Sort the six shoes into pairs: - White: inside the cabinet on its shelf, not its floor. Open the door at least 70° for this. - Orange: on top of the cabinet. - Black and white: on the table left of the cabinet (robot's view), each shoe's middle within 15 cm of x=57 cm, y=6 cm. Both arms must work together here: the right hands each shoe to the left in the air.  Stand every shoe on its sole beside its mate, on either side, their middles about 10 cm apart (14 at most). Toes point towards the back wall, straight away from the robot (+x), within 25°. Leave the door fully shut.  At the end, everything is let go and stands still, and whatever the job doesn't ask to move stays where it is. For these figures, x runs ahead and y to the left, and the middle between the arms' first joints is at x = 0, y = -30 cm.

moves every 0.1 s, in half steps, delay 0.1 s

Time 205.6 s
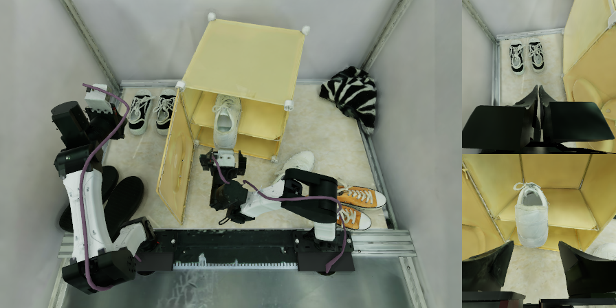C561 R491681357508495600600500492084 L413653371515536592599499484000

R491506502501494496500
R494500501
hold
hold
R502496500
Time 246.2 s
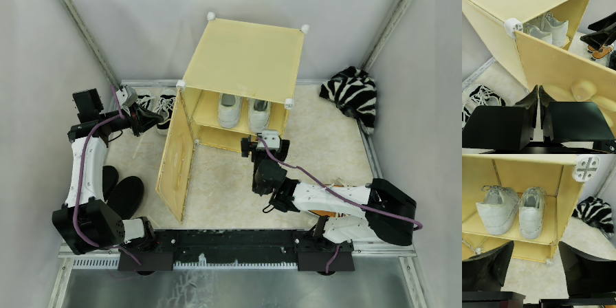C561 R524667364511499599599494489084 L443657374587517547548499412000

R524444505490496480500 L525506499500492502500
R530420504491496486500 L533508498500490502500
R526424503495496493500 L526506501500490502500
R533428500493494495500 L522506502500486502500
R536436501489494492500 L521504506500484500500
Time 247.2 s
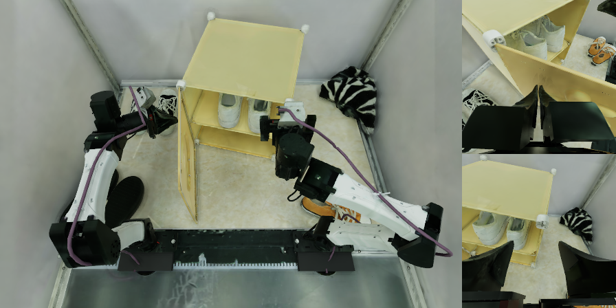C561 R537644364510506599599488491084 L456657372584518551552499415000

R547448497487496502500 L516504511500472498500
R554458494485496503500 L513502519502468498500
R560468494481498504500 L514504521502466498500
R574462496476500506500 L524502523502462498500
R556468493482498507500 L515500519503468496500
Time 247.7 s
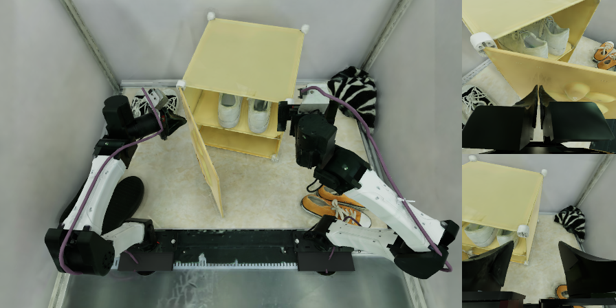C561 R549635365513513598599491489084 L462658372579520558560498420000

R555482490478500508500 L511500527503464496500
R559498491474502507500 L510502534503462496500
R579492491469508510500 L522504535503462496500
R589488485471510515500 L523502539503462496500
R580496479471508515500 L517500546503460496500
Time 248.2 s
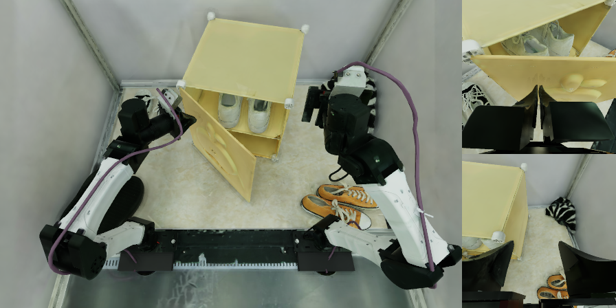C561 R566629363521524595598496479084 L469658374572520567568499427000

R574506476469508514500 L513498549503458494500
R545512480473502511500 L504488544505464493500
R547508479473502511500 L502476543510466492500
R552508475474504509500 L502470543512466492500
R573500470474510509500 L510466545512468492500
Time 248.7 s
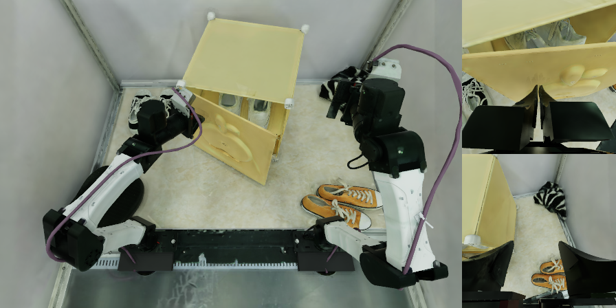C561 R580631361529541587595499469084 L473663379561524575578498437000

R550498475480506506500 L507466538512472492500
R546500472480502506500 L501464537512474490500
R550502471478504508500 L497464536512474490500
R574498466478512510500 L503462537512474490500
R552492472484506507500 L502462531512478490500
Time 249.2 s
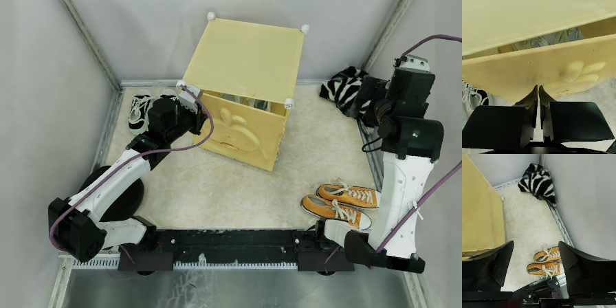C561 R598632357539555574589500454084 L477663383554525580583500444000

R542498474484502507500 L500464529512480490500
R538500475484500507500 L495466526512482490500
R546494474487504506500 L497464526512484490500
R545494476489504506500 L497464524512486490500
R526496481491498504500 L498464520512486490500
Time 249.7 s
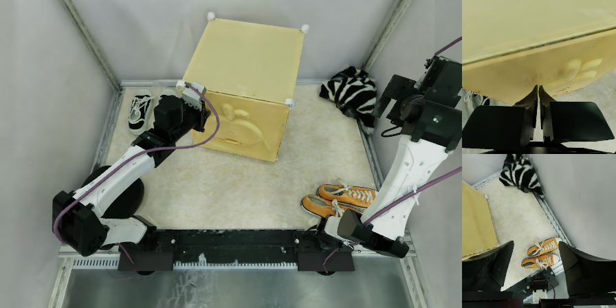C561 R607634353541563565585500447085 L477663385551525582585500447000

R520494483493496503500 L498464518513486488500
R515490487496496501500 L498464520513488488500
R516488489498498500500 L498464520513488488500
R516488491 L496464520513488488500
R516488491500498500500 L496464522512488490500
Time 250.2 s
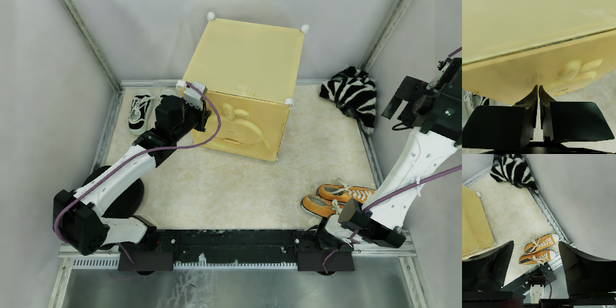C561 R612634351541567562583500444085 L478663385551525583585500448000

R514486492500498500500 L498462522512488490500
R513482496503500496500 L496466520512490490500
R509482498503498494500 L495470517512492492500
R505482497503498494500 L493472515512492492500
R503482496505498495500 L493472515512492492500
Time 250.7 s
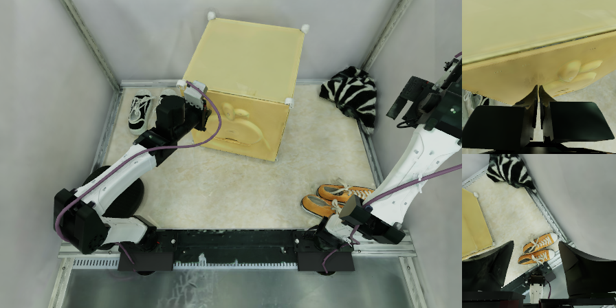C561 R614634350542568560582500443085 L478663386550525583586500449000

R502482498505498495500 L493470515512492492500
R502482498505498495500 L493470515512492492500
R502482498505498495500 L493472515512492492500
R502482498505498495500 L493472513512492492500
R502484498 L493472513511492494500
R500492500 L496474511511494494500
L496478509509496496500
L499484506507498497500
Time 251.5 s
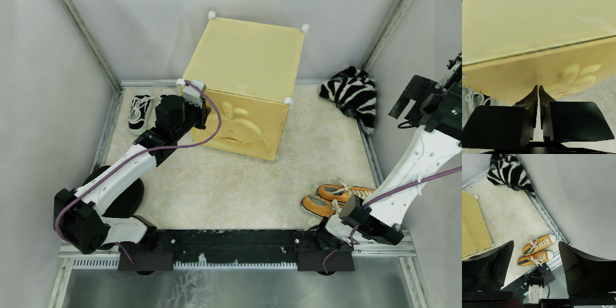C561 R615632350543566562582499443085 L477660387548520586587500451000

L500492502
hold
hold
L503502496
L503504496
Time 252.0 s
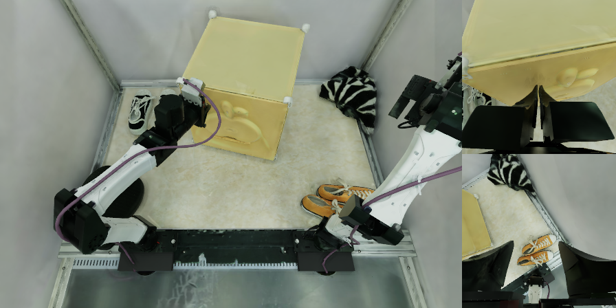C561 R615632350543565562582499443085 L477659388547519586588500452000

L501504496
L501504496
L501502496
L503504496
L501504496
L501502496
L501504496
L500502498
L493506474496500501500
L485508452
L494516425496504501500
L506532405493512503500
L537552414491522506500
L559568430488530510500
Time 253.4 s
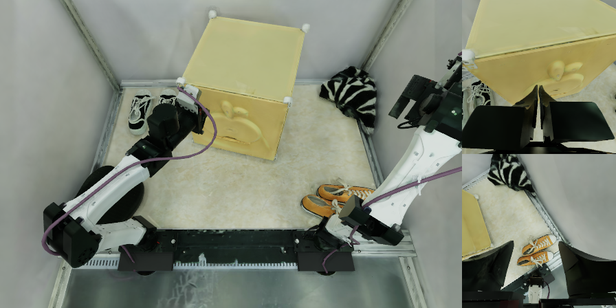C561 R615632350543565562582499443085 L478655376553513584585499447000

L570574446487532512500
L577578450489536512500
L583580451489540512500
L585582449489542512500
L586582448491544513500
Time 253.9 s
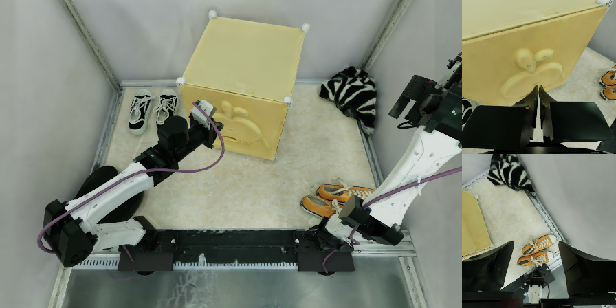C561 R615632350543565562582499443085 L491663369567516572573500432000

L586580446492544511500
L586578444492544511500
L586576444492544511540
L586572444494546509540
L585568443494546509540
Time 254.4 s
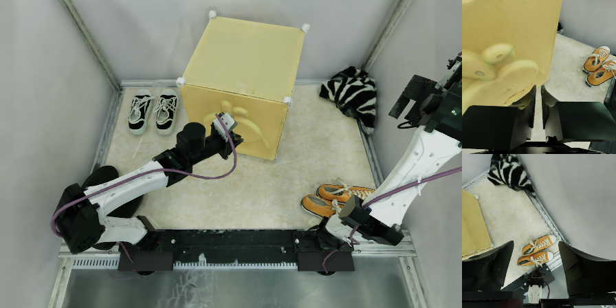C561 R615632350543565562582499443085 L507672361582519554554501416038

L583568443495546507540
L583566441495544507540
L583562441497546506531
L560544453497534506508
L560536455497534504500
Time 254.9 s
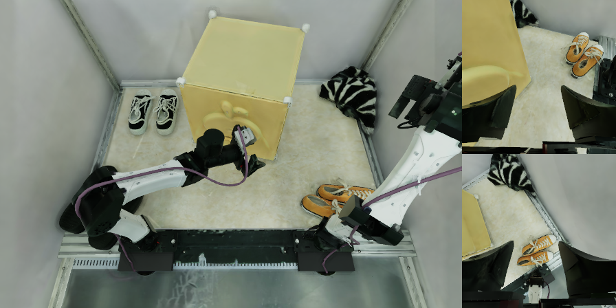C561 R615632350543565562582499443085 L522685353592523531532501405085

L564532455500536502500
L579540450498542502500
L560542455497534504500
L558546452495536505500
L559542450498536502500
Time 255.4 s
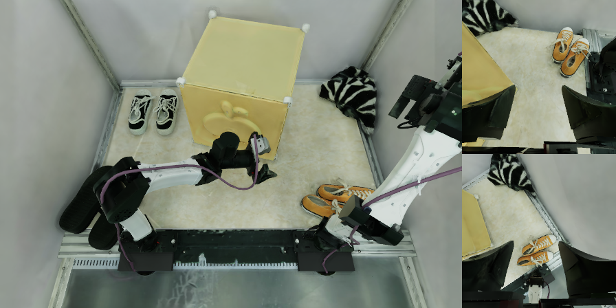C561 R615632350543565562582499443085 L532690348596523516516500401085

L574548447498542502500
L556548452497534504500
L553552447495536505500
L555548448495538503500
L570552444496542499500
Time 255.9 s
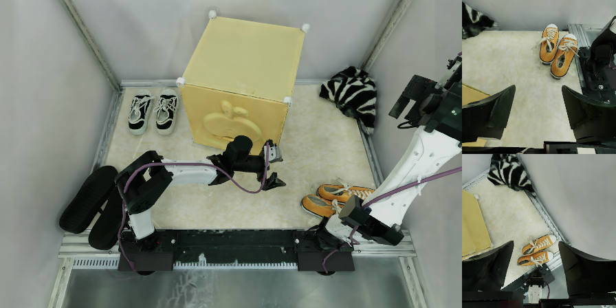C561 R615632350543565562582499443085 L543696343598521498498501400085

L550550451495534503500
L545558446495536503500
L545552448495536503500
L552548451496536499500
L545554450495534503500
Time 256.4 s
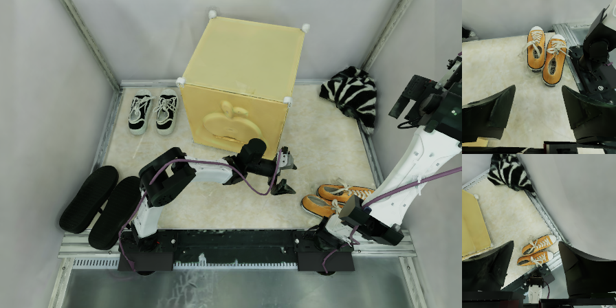C561 R615632350543565562582499443085 L555704337596518479478502402085

L532552451495530505500
L527542458495526505500
L523536464495522503500
L519536465495520505500
L513538466495518507500
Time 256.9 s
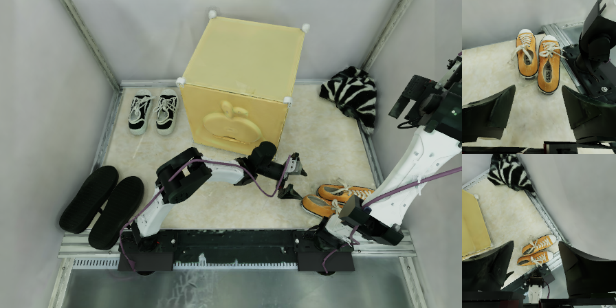C561 R615632350543565562582499443085 L561708334594516470469503405085

L510538467495516507500
L510534469495514507500
L509536475492512509500
L508538481491508513500
L503536482491508513500
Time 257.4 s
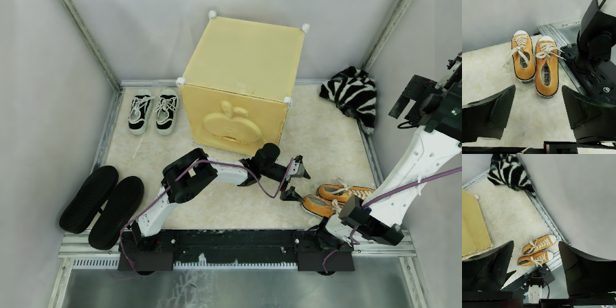C561 R615632350543565562582499443085 L563710333593515466465503406085

L500534482491506513500
L496534479491506515500
L496534479491506515500
L496534479491506515500
L496534479491506515500
L494534480491506513500
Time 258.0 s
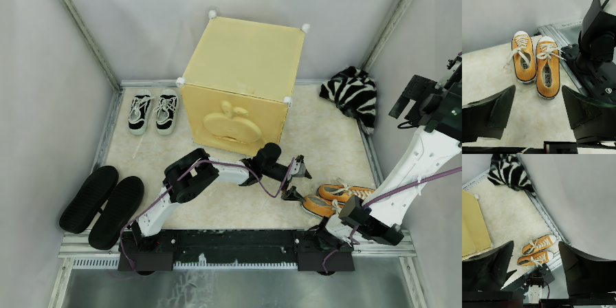C561 R615632350543565562582499443085 L564711332592516464464502407085

L493528484492504511500
L494518491495502507500
L496508497
hold
hold
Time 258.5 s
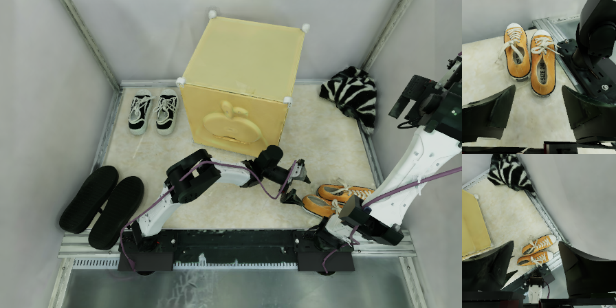C561 R615632350543565562582499443085 L563714331591519463462498407085

hold
hold
L514510491498498498500
L528524483497498493500
L534544474498498491500
L536556474500496492500
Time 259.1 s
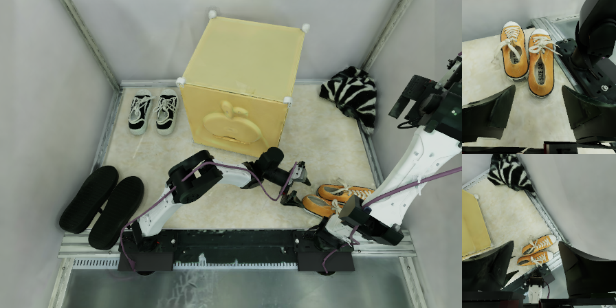C561 R615632350543565562582499443085 L565719327590518461461496408085

L523554484502494492500
L515542495502492492500
L524520503504492491500
L532508504504492493500
L541502500503492496500
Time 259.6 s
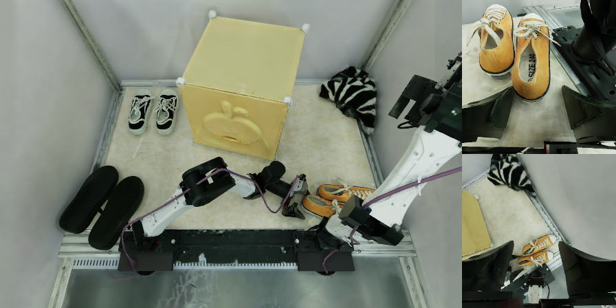C561 R615632350543565562582499443085 L567730323590517460460495409085

L541504498502492500500
L535506499500492502500
L530504504500492502500
L525504507500492502500
L525504509500492502500
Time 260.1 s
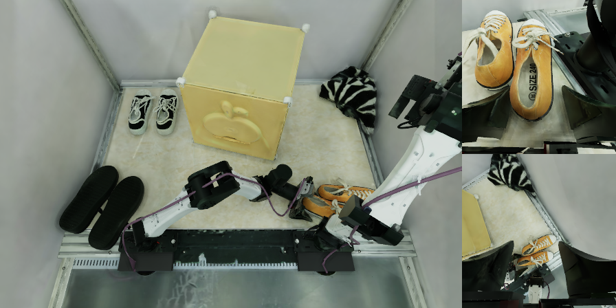C561 R615632350543565562582499443085 L574730321590517460460495408085

L521504508500494502500
L518498512502494500500
L516494513505496497500
L511494514505496497500
L511494514505494497500
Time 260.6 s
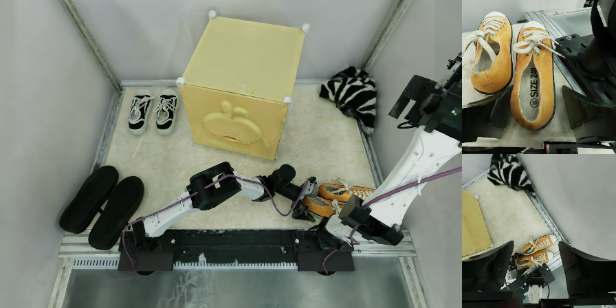C561 R615632350543565562582499443085 L576730320590517459459495409085

L509494514505494497500
L509494514505494497500
L509496514505494497500
L509496514505494497500
L508496514505494497500
L506496511503496496500
L504498509
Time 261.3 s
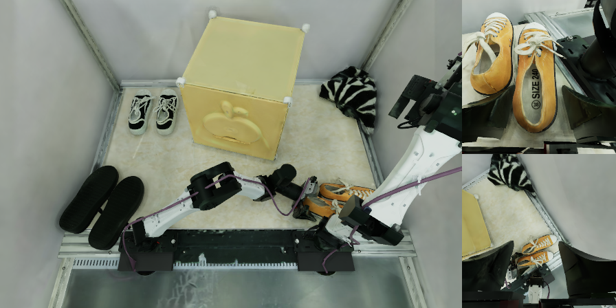C561 R615632350543565562582499443085 L576729321590516460460495408085

L503496507
L501498506
L501496504
L501496504
L500496502
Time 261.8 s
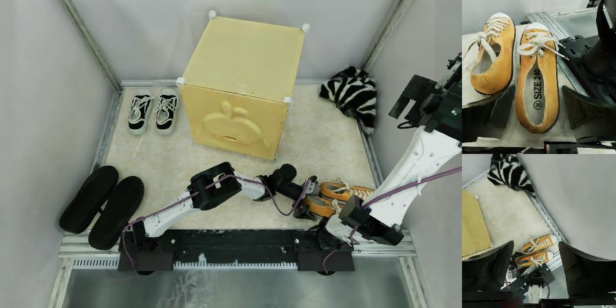C561 R615632350543565562582499443085 L577729321591516461461496408085

L500496502
hold
hold
hold
hold
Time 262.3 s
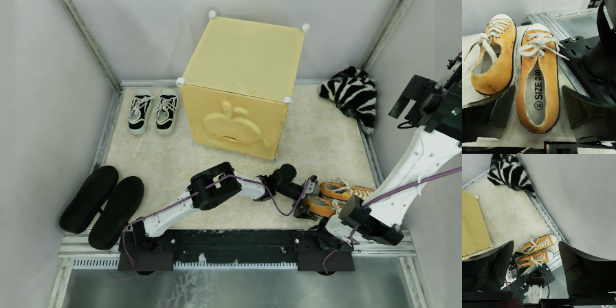C561 R615632350543565562582499443085 L577729322591516461461497408085

hold
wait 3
L502508498502498502500
L508512500
L511516498504496501500
L511516498
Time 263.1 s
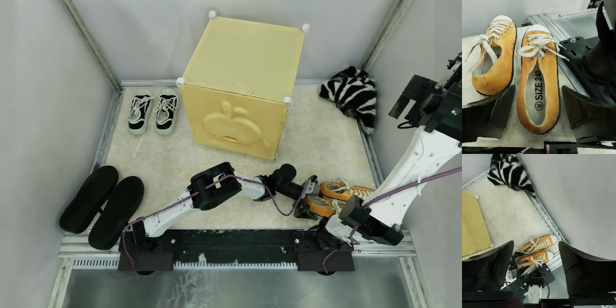C561 R615632350543565562582499443085 L578729322591515461461498408085

L511518496
L511518496504498503500
L509512494
L507510493
L504506493
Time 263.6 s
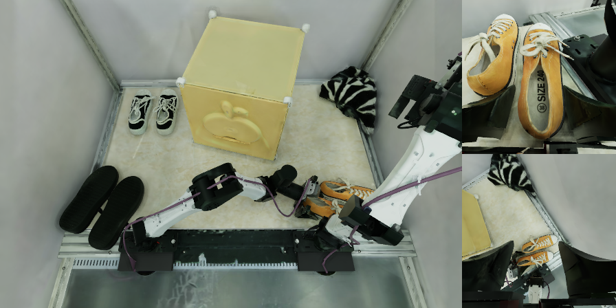C561 R615632350543565562582499443085 L578730322592515463462500407085

L501504494497500504500
L501504494497500504460
L501504494497500504460
L501504494497500504460
L501504494497500504460
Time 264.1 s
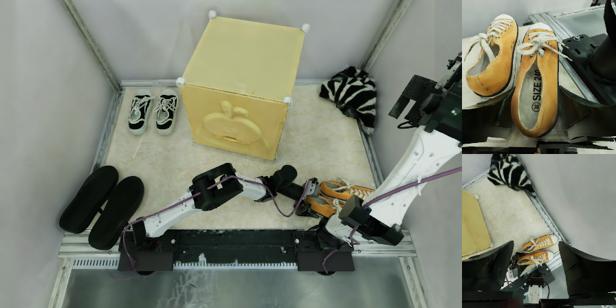C561 R615632350543565562582499443085 L578730322591515462462500407069

L501504494497500504460
L501504496499500504460
L501504496
L501504496
L501504496
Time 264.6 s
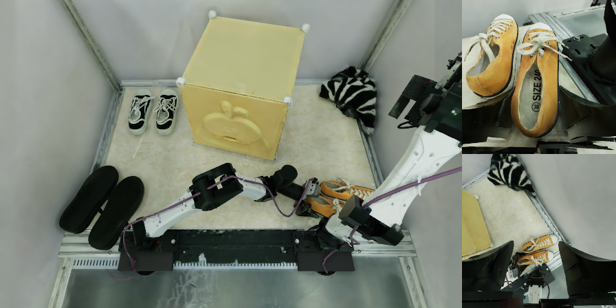C561 R615632350543565562582499443085 L579730322591516462462500407069

L501504496
L499504496
L499504496
L499504496
L499504496
L499504496
L499504496
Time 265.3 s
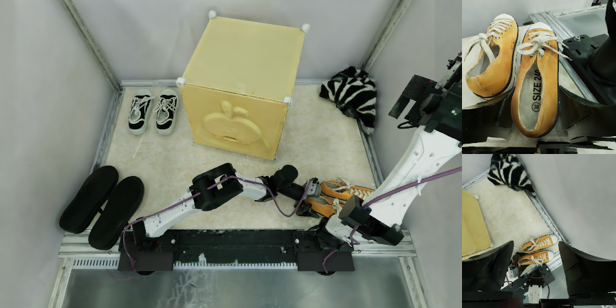C561 R615632350543565562582499443085 L579730322591516463462500407069

L498504498
L498502498
L496504497
L494494497488502510490
L491486496476502518490
L487476495462502525490
L482470498451502529490
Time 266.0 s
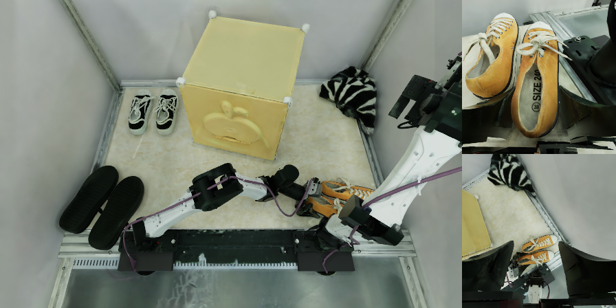C561 R615632350543565562582499443085 L579730322591518463463494407069

L476466497443504530490
L472462499437506528490
L468464498433508528490
L464466495431510529490
L464464499431510527490
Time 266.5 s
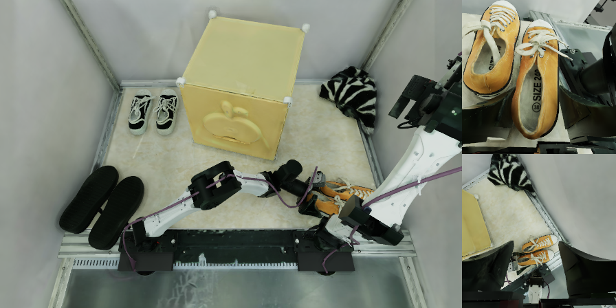C561 R615632350543565562582499443085 L578727322589520460469462413069

L463464501434508524490
L465460503435510520490
L466456506435510518490
L466452508436510516490
L467450510438510512490
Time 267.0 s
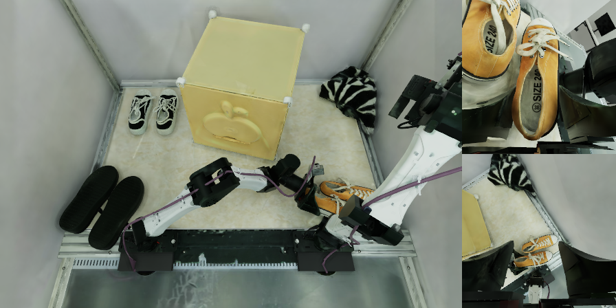C561 R615632350543565562582499443085 L574724321587519454480428433069

L467450514441508511490
L468448518444508507490
L469448521451506503490
L471446521458506496490
L478446518471504490490
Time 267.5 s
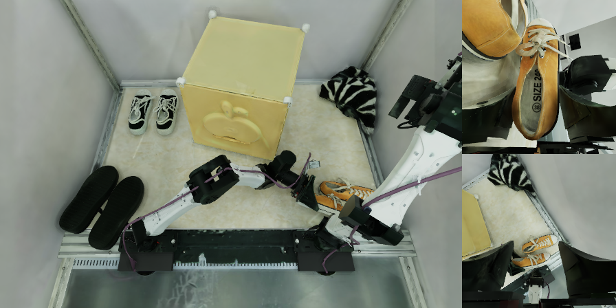C561 R615632350543565562582499443085 L571722321585515449494407463069

L485446515485504485490
L487450516496506481490
L489454516502506478490
L489458516507506477490
L488460518509506477490
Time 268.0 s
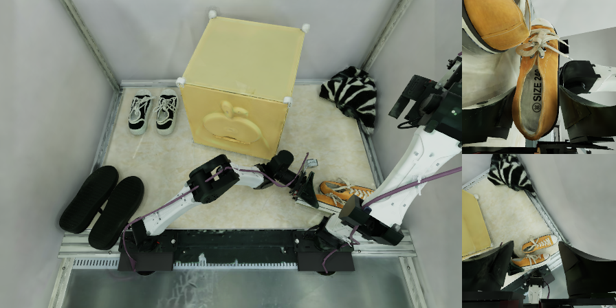C561 R615632350543565562582499443085 L570720321585512449498404473069

L488460518509506477490
L489462516511504478490
L493466515510502480490
L498472508510502482490
L502474500507502485490
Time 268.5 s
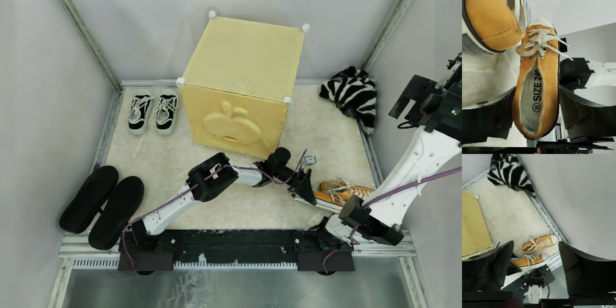C561 R615632350543565562582499443085 L568718324585508448492404472069

L505480497506502489490
L505484497504500493490
L504490499
L504494499
L504496501
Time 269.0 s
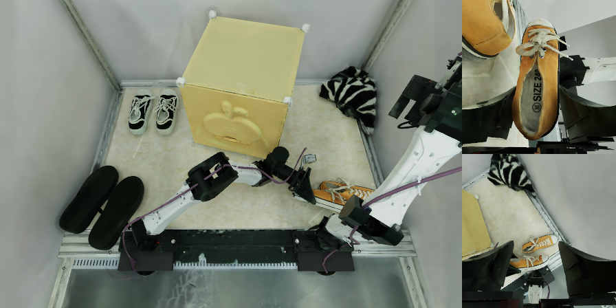C561 R615632350543565562582499443085 L568715324584505447486406470069

L504496503
L504498503
L504498503
L504498503
L504498503
L504498503
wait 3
L516462501493492503490
L530424502487484502490
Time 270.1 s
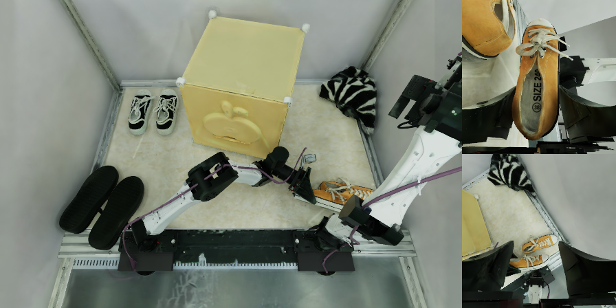C561 R615632350543565562582499443085 L569716324585506448489405472069

L546378505480474500490
L558330503477468493490
L549344497486476489490
L552334504484470487490
L554338515482464488490
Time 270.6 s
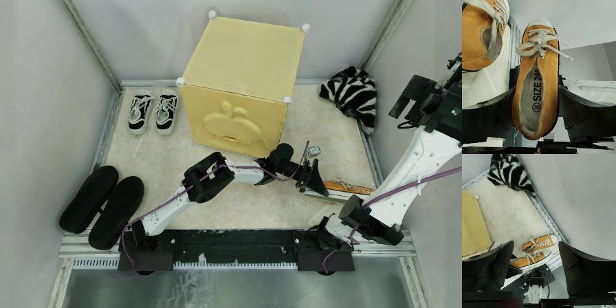C561 R615632350543565562582499443085 L576699325592502461493402480069

L555348529477454493490
L553344539475448493490
L542346545479444494490
L534350547481442494490
L521360547484442497490
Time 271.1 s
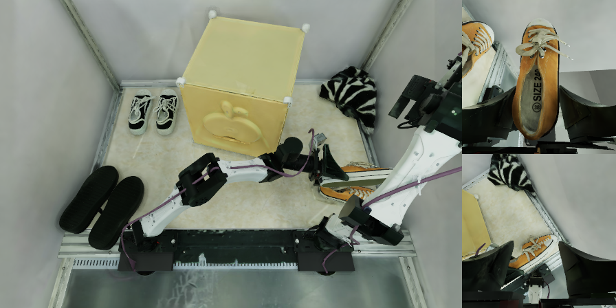C561 R615632350543565562582499443085 L585681332599502488501400494069

L512368545486440497490
L498380540490440500490
L489386537492440500490
L477384532494440501490
L466380530498438500490
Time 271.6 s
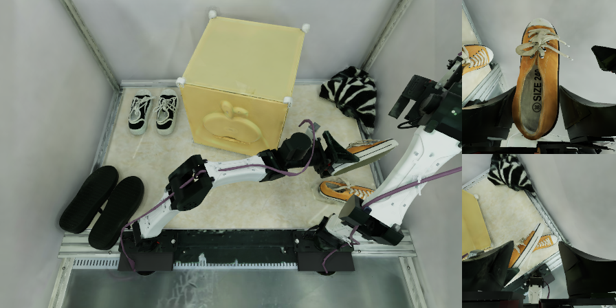C561 R615632350543565562582499443085 L585669339597511522510401503069

L449368531500438498490
L437356532505438495490
L419338537510438492490
L435362530511454488490
L426358532513454488490
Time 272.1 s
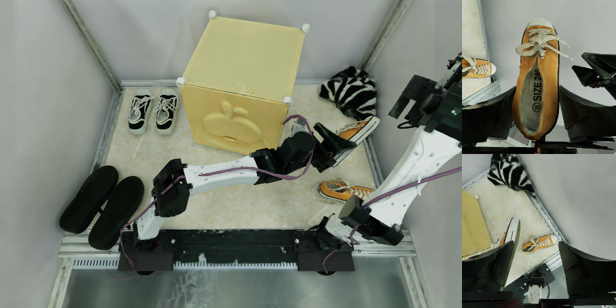C561 R615632350543565562582499443085 L575654344583516553515401506069

L416360534514454489490
L403356536516452491490
L422378525514464491490
L408370535516462489490
L397374545516458491490
